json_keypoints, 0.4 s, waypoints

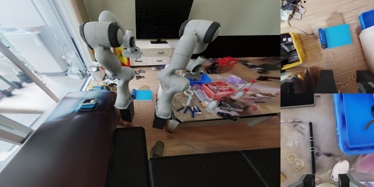R 378 -483 120, 7 3 -100, 18 -98 -2, 28. L 325 215 307, -3 -1 -100, 1 -100 0, 78. Camera -597 -104 760, 68 16 -72, 24 -97 0
{"right": {"points": [369.9, -486.7, 239.9, 373.7, -459.5, 120.6, 382.4, -507.0, 119.8]}, "left": {"points": [328.6, 215.6, 427.0, 325.0, 166.2, 307.3, 324.3, 263.9, 306.8]}}

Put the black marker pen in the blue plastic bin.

{"right": {"points": [334.5, -457.8, 163.5, 337.8, -431.3, 44.1, 350.2, -477.6, 43.7]}, "left": {"points": [328.6, 215.7, 427.0, 325.0, 166.0, 307.3, 324.3, 264.0, 306.8]}}
